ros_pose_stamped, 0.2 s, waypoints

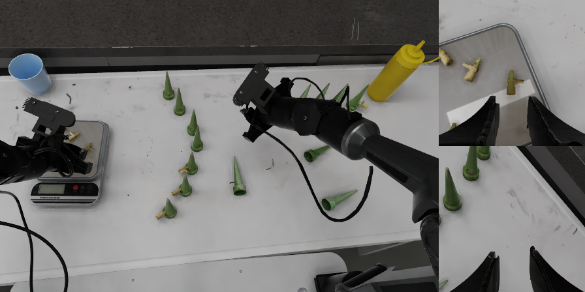R 382 -144 133, 59 31 -75, 73 -61 32, 27. L 311 226 83, 48 -23 -85, -43 -90 0, 25. Camera 2 5 718, 44 -11 -89, -8 -99 9
right_pose: {position: {x: 0.3815, y: -0.1443, z: 0.1327}, orientation: {x: 0.824, y: 0.444, z: 0.353, w: 0.004}}
right_gripper: {position: 0.0267}
left_pose: {position: {x: 0.3105, y: 0.2258, z: 0.0833}, orientation: {x: 0.938, y: -0.213, z: 0.267, w: 0.060}}
left_gripper: {position: 0.0248}

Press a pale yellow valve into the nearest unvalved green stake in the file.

right_pose: {position: {x: 0.3668, y: -0.1111, z: 0.1188}, orientation: {x: 0.798, y: 0.533, z: 0.276, w: -0.060}}
right_gripper: {position: 0.0275}
left_pose: {position: {x: 0.3109, y: 0.2249, z: 0.0838}, orientation: {x: 0.938, y: -0.215, z: 0.267, w: 0.058}}
left_gripper: {position: 0.0242}
